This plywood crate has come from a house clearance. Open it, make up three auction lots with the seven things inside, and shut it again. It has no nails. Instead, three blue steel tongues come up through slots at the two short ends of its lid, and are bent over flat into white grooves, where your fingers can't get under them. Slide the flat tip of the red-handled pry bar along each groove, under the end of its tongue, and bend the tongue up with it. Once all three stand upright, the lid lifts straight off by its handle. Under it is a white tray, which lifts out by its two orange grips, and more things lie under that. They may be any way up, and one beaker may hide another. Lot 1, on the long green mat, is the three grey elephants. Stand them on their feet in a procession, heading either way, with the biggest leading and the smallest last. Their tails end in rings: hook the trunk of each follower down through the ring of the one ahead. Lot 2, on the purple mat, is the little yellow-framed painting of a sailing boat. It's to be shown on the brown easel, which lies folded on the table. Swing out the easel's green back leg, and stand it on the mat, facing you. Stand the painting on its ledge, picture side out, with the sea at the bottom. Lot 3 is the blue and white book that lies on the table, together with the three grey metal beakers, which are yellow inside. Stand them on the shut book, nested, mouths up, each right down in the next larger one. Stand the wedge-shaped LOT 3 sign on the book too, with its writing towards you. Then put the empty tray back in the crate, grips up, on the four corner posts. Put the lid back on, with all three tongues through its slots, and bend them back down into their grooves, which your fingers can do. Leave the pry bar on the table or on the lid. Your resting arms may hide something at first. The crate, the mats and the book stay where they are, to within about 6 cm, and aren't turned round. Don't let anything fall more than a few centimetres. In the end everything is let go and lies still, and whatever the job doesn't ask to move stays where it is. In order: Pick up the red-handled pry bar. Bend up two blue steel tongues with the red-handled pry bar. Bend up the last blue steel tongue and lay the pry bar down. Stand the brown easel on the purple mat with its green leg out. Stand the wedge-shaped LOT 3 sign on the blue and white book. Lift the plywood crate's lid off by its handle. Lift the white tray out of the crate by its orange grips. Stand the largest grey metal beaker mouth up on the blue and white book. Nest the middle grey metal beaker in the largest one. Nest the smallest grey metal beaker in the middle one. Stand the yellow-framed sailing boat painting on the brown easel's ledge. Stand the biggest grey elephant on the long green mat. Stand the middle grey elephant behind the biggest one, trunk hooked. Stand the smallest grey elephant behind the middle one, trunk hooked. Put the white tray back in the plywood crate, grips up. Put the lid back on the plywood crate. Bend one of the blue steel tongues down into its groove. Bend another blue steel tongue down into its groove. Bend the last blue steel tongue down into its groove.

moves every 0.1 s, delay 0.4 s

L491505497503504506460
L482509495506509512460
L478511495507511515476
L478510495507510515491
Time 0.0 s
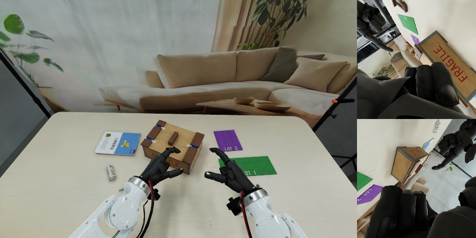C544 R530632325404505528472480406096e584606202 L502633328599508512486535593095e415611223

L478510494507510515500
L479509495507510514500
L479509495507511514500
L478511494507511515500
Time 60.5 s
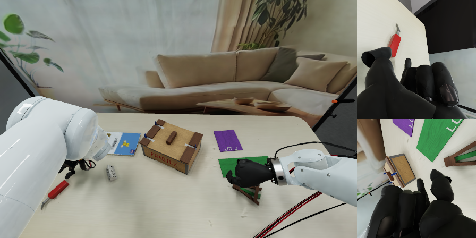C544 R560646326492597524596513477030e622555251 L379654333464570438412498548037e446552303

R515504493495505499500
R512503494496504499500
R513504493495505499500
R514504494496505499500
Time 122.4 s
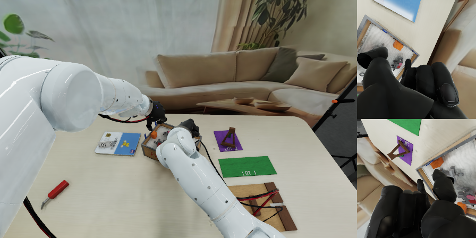C544 R516635361513598513469517406036e549611260 L472634383484598488544517588044e455533301

hold
R501513500 L500514500500500500494
R502523500 L500525500500500500494
R503527499 L499528499
R503517499 L500517501
R502514499 L500512501
R501513500 L500512501
R501514499 L500513500
R501511499 L500510501
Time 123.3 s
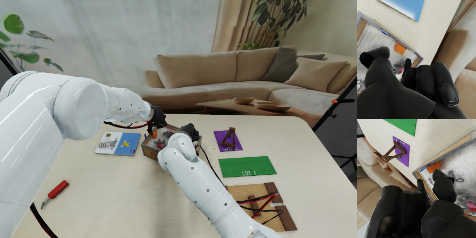C544 R517642362513598514469517407036e549612258 L472644383484598488544518588041e455539302

R500509499 L499507501
R500508499 L499506501
R500508499 L499507500
R500508499 L500507500
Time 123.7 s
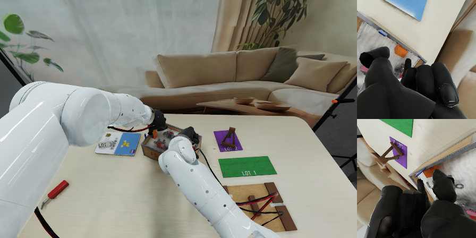C544 R517647362513598514469517407036e549612258 L472648383485598488544517588041e454543302

R500508499 L500507500
R499505499 L500504501
R499502500
hold
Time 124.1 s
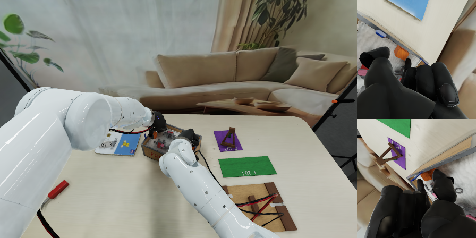C544 R517649362514598514469518407036e549612257 L472650383485598488544517588041e454546302

hold
R499500500501500500471 L499500500500499500470
R499500500500500500471 L499500500500500500470
R500500500500500500489 L500499500500500500492
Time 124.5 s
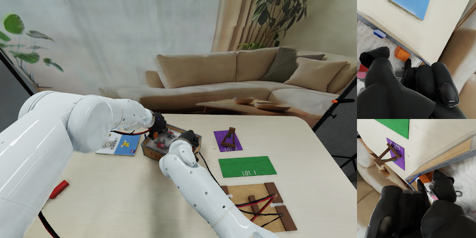C544 R517651361514598513469517406036e549613257 L472652384485598488544517588041e454547302

R500501500500500500489 L500499500500500500492
R500501499500500500489 L500500500500500500492
hold
hold
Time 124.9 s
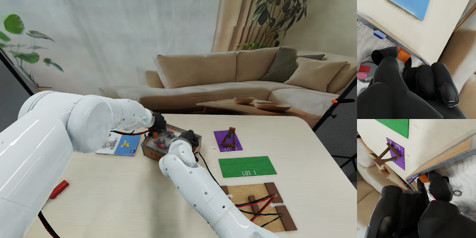C544 R517651362514598514469518407024e549613257 L472652384484598488544517588021e454547302

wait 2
R500493500 L500493500
R500486500 L500486500
R501476501 L501475502
R502469502 L501469502
R501466502 L501466502
R501466502 L501466502
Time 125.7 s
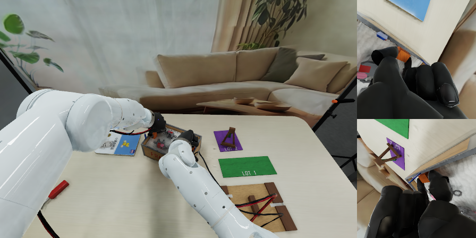C544 R516649361513598513469517406024e549612258 L472650383484598488544518588021e454544302

R499473491501499500490 L498473489501499500490
R496480479 L495480476501498500490
R494491471500498500490 L492491466499497500490e496465491
R494497470500497500490 L491498464e493471491
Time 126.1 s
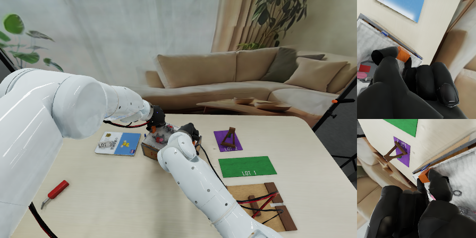C544 R517636361514598513469517406024e549612258 L472638383484598488544518588021e455533301

R495499473 L493500467499498499490
R495499473500498499490 L493500466499498500490
R495499471500497500490 L492500465500497500490
R495500473 L493501467
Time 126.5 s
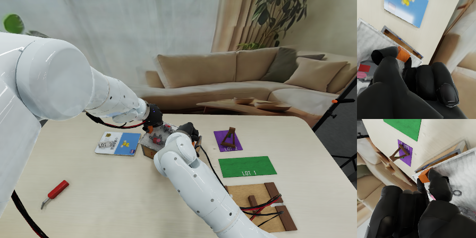C544 R514632351513598514472517406024e551614254 L469633372485598488541517590021e455521298

R495499473500498500490 L493500467499498500490
R494499471501497500490 L492500465499497500490
R495499473e500504475 L493501467
R500503475500496500490e504503473 L497504466499496500490
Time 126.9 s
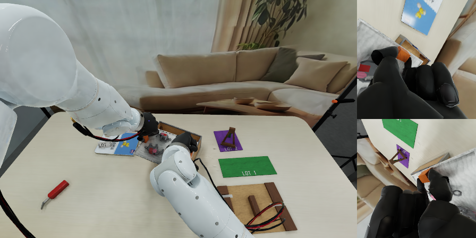C544 R511632340512598514475517405024e553616246 L466633359485598488538517591021e454513295

R505506475500495500490 L501506464500494500490
R508507477500495500490 L504508465500495500490
R512509481500493500490 L509511467499494500490
R517512484500492500490 L513513468499493500490
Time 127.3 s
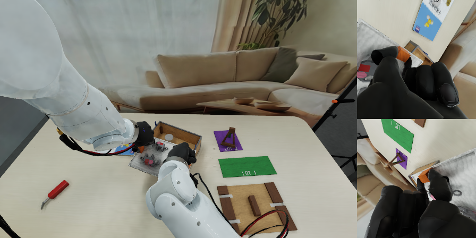C544 R509632329512598515480518404024e556618237 L463633346486598487534517593021e454508292

R519512485500493499490 L515513469499493499490
R518512486500493499490 L515514469499493499490e497508505
R519513486500492499490 L516515468499493500490
R519512486500493499490 L517514469499493499490
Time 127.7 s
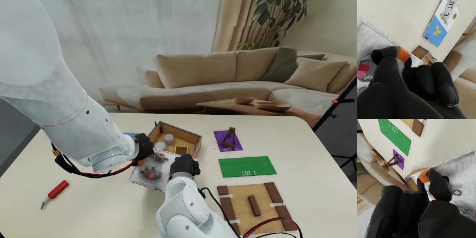C544 R513636321510598516488517402024e564617229 L465636335487598486525517595021e455508291

R518513486500493500490 L517515470499494499490
R517515486500493500490 L517517469499493499490
R517515487501493499490 L517517470499494499490
R511523492501495499490 L512524480499497499490
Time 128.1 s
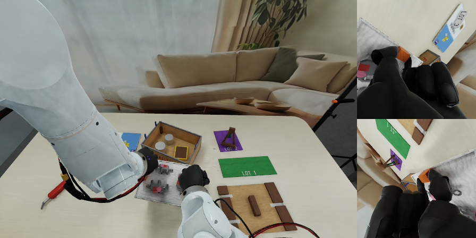C544 R519641315509598517499517401024e577614222 L470642323488598485514517598021e455511293

R507527497 L508529489
R504525499 L505526493499499500490
R502520500 L503522496e512521503
R501516501 L502518498e512517502
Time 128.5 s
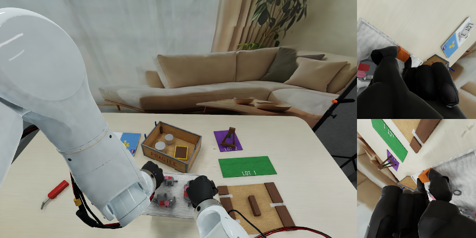C544 R525649309507598519510518402024e589608216 L475650312490598484504517599021e456521298

R500513502 L501515500
R500510502 L501513500
R500508502 L501510500
R500506502 L501508500
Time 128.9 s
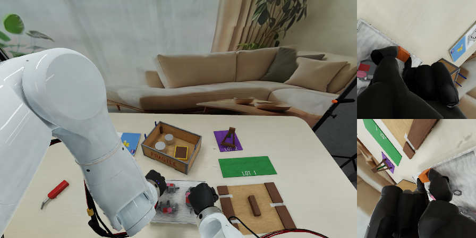C544 R526658308507598518510517402024e590607215 L476658310490598483503517598021e458530300

R499505502 L501507500
R499505502 L501508500
R499506503 L501508501
R500503503 L501505501
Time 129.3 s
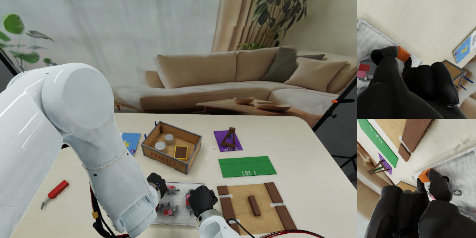C544 R526663308507598518510517402024e589607215 L476663310490598483503518598021e459535301

R500502502 L501502501
hold
hold
hold
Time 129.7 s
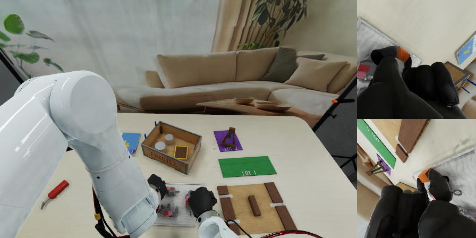C544 R526665308507598519510518402024e588608215 L476666310490598483503518598021e459537301

hold
R501500501500500500520 L501500500500501499522
R501500501500500500520 L501500500500500499522
R500500501500500500510 L501500500500500500513
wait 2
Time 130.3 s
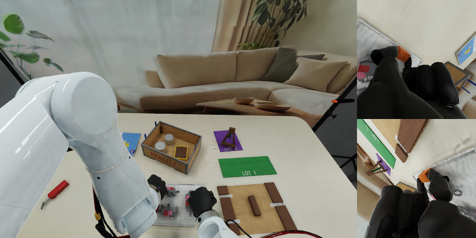C544 R526665309507598519510518402025e588608215 L476666310491598483504518598023e459538301

hold
hold
R500481500 L500485500
R500463500 L500469500
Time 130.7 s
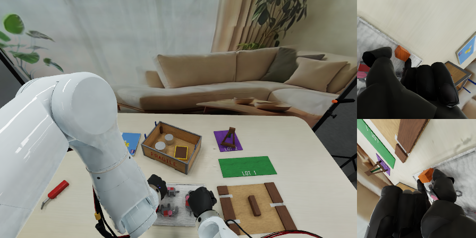C544 R526665309507598518510518402036e589608216 L476666310491598483504517598036e459535301

R497452506500499502500 L500460499
R494451510499498502500 L500458498
R492456517500498503500 L500475499
R490464519499498504500 L500492499
R491469519499499504500 L500500498
R488475525499498505500
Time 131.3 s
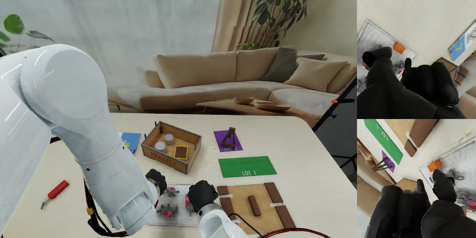C544 R525649310506598516512516402036e589608218 L476652310490598483504517598036e458526299

R484482529498497505500
R485485531497498505500
R484490532497498506500
R485495534497498506500
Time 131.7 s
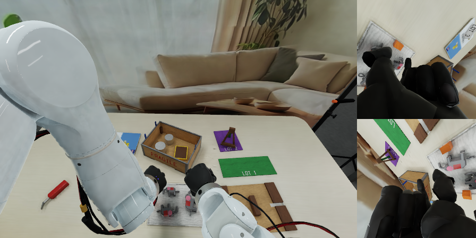C544 R520637318499599514514514402036e586610226 L477650311491598483504517598036e458521297

R484498533497497505500 Le505499499
R484498533497497505500 Le505499499
R483499533497497506500
R484500534497497506500
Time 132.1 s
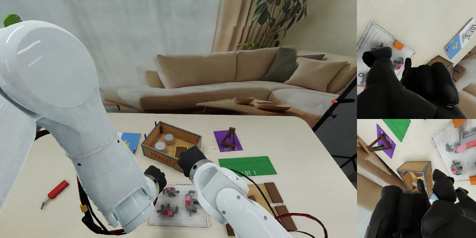C544 R513633330490599508518510402036e579613237 L477650310491598483504517598036e458521297

R483500533496497506500
R483500533496498506500
R483500533497497506500
R484504532496497506500
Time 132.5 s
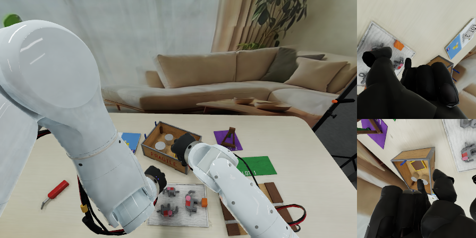C544 R506633343481598503522507403036e572613249 L477650310491598483504518598036e459521297

R484507532496497505500
R484508532496497505500
R486515528497498505500
R488523525497498504500
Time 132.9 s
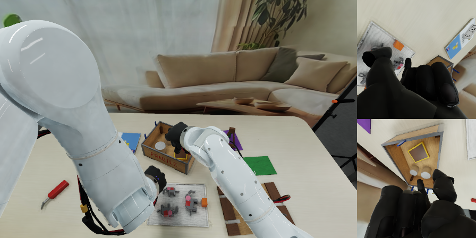C544 R498633356472596496527504404036e565611260 L477650310491598483504517598036e459521297

R490526520496498503500
R494517512498499502500
R496515507
R496517506499499501500
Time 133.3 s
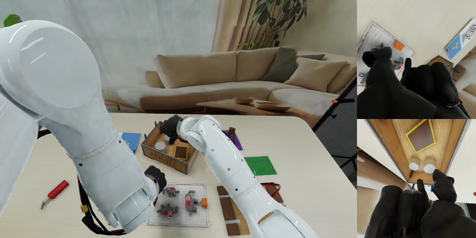C544 R492639368465593491531502405036e559607269 L477650310491598483504517598036e459521297

R496517505
R498514504
R498511503499500500500
R499509503
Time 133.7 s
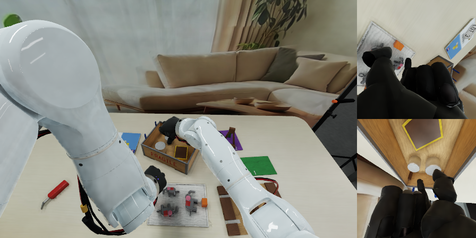C544 R490645372463592489532501405036e556604273 L477650310491598483504517598036e459521297

R499507503
R498508502499499500500
R498508502
R499507502
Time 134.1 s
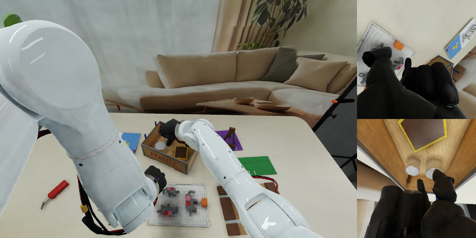C544 R489650374462592488532501405036e554602275 L477650310491598483504517598036e459521297

R499504501
R499502500
hold
hold
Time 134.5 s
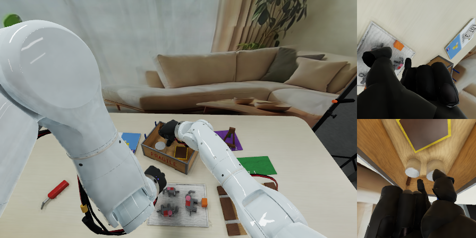C544 R489653375462592487533500405036e553601276 L477650310491598483504517598036e459521297

hold
R500501500500500501525
R500500500500500501525
R501501500500500500511
R501501500
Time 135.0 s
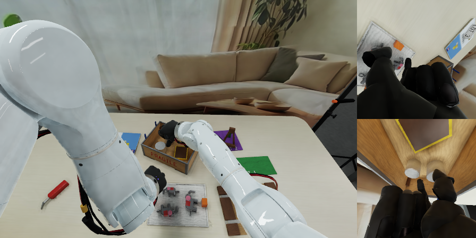C544 R488653375462592487533500406036e553601276 L477650310491598483504517598036e459521297

hold
R500500500
hold
R497510499
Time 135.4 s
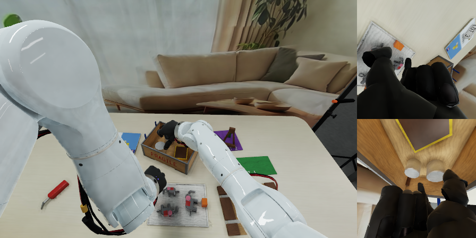C544 R488653375462591487533500406060e553601276 L477650310491598483504517598036e459521297

R495518499
R494519498499501500500
R495510499
R495507499
R495507499
R495508499
